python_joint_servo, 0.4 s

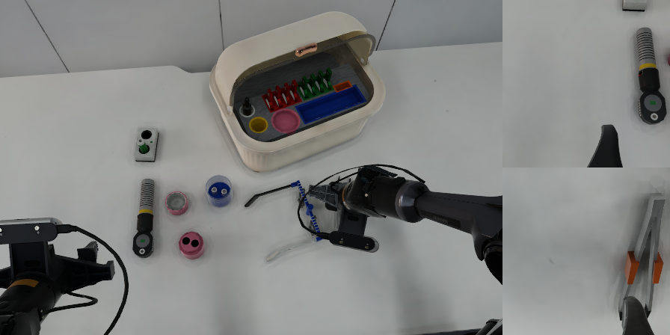R joints 31 103 -48 -34 29 -103, 311 -184 67, 31 -9 -95, 30 95 1, 36. L joints -3 41 -29 -1 42 1, 213 299 243, 65 -3 -76, -4 -100 0, 59. Camera 9 43 896, 43 -5 -90, -11 -99 0
right.servo_j([0.544, 1.804, -0.844, -0.593, 0.514, -1.793])
right.gripper.move(0.036)
left.servo_j([-0.046, 0.712, -0.514, -0.012, 0.727, 0.015])
left.gripper.move(0.059)

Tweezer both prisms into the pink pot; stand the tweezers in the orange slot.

right.servo_j([0.537, 1.838, -0.849, -0.632, 0.492, -1.757])
left.gripper.move(0.060)
